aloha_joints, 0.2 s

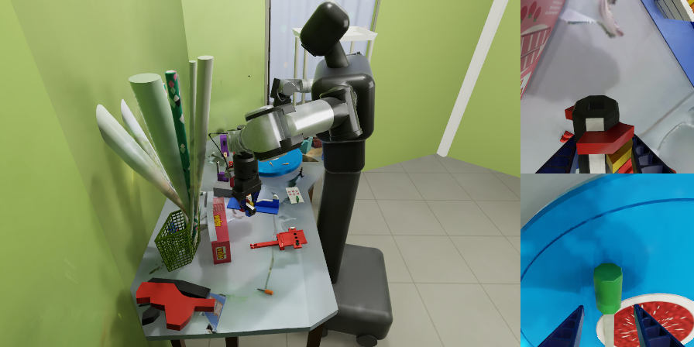R joints 3 -59 0 -117 -66 77 58, 282 -319 95, 13 19 -97, -80 60 1, 43. L joints -79 75 -94 -119 78 62 58, 282 245 107, -1 0 -100, -58 -82 0, 42. Camera 58 1124 886, 17 -81 -57, -98 -20 0
[-1.375, 1.307, -1.639, -2.084, 1.359, 1.079, 1.008, 0.41, 0.046, -1.033, 0.005, -2.045, -1.157, 1.344, 1.005, 0.42]

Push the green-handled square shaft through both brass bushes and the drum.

[-1.375, 1.307, -1.639, -2.084, 1.359, 1.079, 1.008, 0.00, 0.039, -1.024, 0.019, -2.032, -1.145, 1.338, 1.001, 0.43]
